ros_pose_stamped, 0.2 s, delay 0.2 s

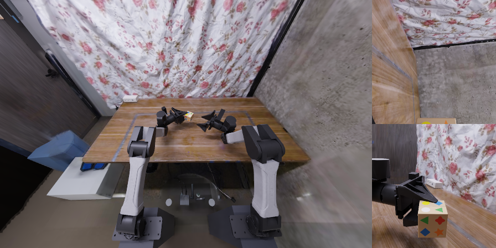R 534 -69 122, 52 85 10, 84 -53 12, 74. L 593 32 126, 61 -79 5, -12 -3 99, 46. Camera 11 36 644, 69 0 -72, -2 -100 -1
right_pose: {position: {x: 0.5341, y: -0.0689, z: 0.1221}, orientation: {x: -0.563, y: -0.364, z: -0.668, w: 0.322}}
right_gripper: {position: 0.0739}
left_pose: {position: {x: 0.5926, y: 0.0315, z: 0.1260}, orientation: {x: 0.662, y: 0.186, z: 0.273, w: 0.673}}
left_gripper: {position: 0.0461}

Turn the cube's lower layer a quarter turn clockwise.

right_pose: {position: {x: 0.5312, y: -0.0718, z: 0.1192}, orientation: {x: -0.567, y: -0.363, z: -0.659, w: 0.335}}
right_gripper: {position: 0.0735}
left_pose: {position: {x: 0.5927, y: 0.0316, z: 0.1259}, orientation: {x: 0.662, y: 0.185, z: 0.274, w: 0.673}}
left_gripper: {position: 0.0298}
